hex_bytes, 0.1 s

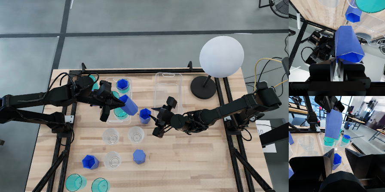R 31 817 307, -79 37 48, 42 -24 88, 28. L -103 753 321, 91 40 -5, -9 32 94, 3. Camera 1018, -1 90 43, 100 1 0

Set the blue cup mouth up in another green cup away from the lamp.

7D27DE83F7E874F865A6A82B80B7F47CB8B6880FFF
